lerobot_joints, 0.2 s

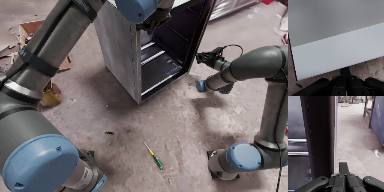R joints -83 -130 -117 51 120 -10, 669 -305 174, 76 60 -24, 62 -79 2, 0. L joints -129 -93 -62 -102 112 -60, 389 24 550, 39 16 -91, 38 -93 0, 1. Camera -143 47 938, 53 -1 -85, 0 -100 1
{"right_j1.pos": -83.2, "right_j2.pos": -129.8, "right_j3.pos": -117.2, "right_j4.pos": 50.6, "right_j5.pos": 120.2, "right_j6.pos": -10.4, "right_grip.pos": 0, "left_j1.pos": -129.0, "left_j2.pos": -93.1, "left_j3.pos": -61.9, "left_j4.pos": -102.3, "left_j5.pos": 111.9, "left_j6.pos": -59.7, "left_grip.pos": 1}

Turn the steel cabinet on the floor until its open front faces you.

{"right_j1.pos": -83.4, "right_j2.pos": -130.0, "right_j3.pos": -116.9, "right_j4.pos": 50.4, "right_j5.pos": 120.5, "right_j6.pos": -10.5, "right_grip.pos": 0, "left_j1.pos": -129.1, "left_j2.pos": -93.1, "left_j3.pos": -61.9, "left_j4.pos": -102.4, "left_j5.pos": 111.9, "left_j6.pos": -59.8, "left_grip.pos": 1}
